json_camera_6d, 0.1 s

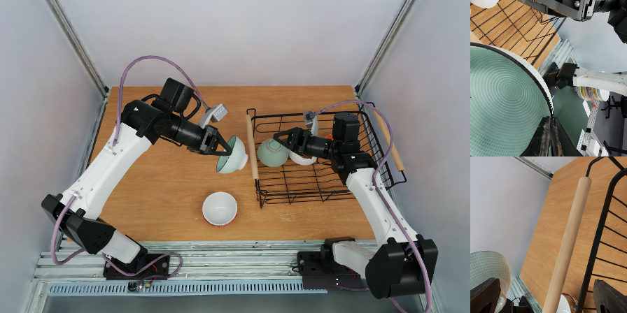R 136 -50 816, -84 -22 50, 48 16 86, 69. L -19 -14 707, 83 36 43, 44 6 -90, 3. Camera 941, 1 -51 -86
{"right": {"position": [0.136, -0.050, 0.816], "rotation": [0.271, -0.962, 0.034, 0.475, 0.164, 0.864], "gripper": 0.069}, "left": {"position": [-0.019, -0.014, 0.707], "rotation": [0.346, -0.932, 0.110, 0.439, 0.057, -0.897], "gripper": 0.003}}

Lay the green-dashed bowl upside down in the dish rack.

{"right": {"position": [0.135, -0.037, 0.747], "rotation": [0.391, -0.914, 0.105, 0.209, 0.200, 0.957], "gripper": 0.070}, "left": {"position": [0.006, -0.064, 0.694], "rotation": [0.273, -0.939, 0.209, 0.163, -0.169, -0.972], "gripper": 0.000}}
